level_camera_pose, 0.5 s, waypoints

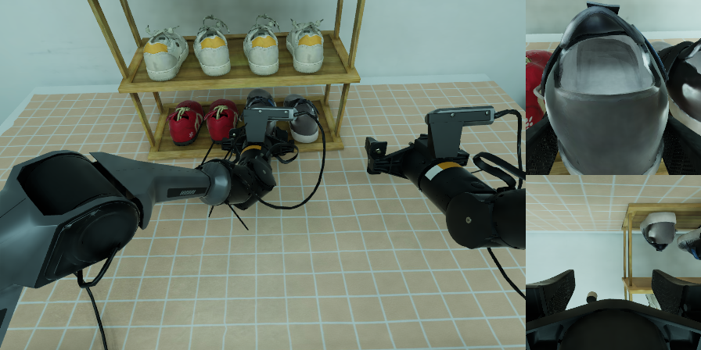R 224 352 398, -7 33 94, -100 0 -7, 88. L -15 428 528, 6 31 95, 100 1 -6, 66. Camera 496, -2 73 68, 100 2 0
R556588349493533594400500493088 L496607382506531595600501494066

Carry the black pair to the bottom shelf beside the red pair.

R557589349494536593400500494089 L497617394507538592600501492025
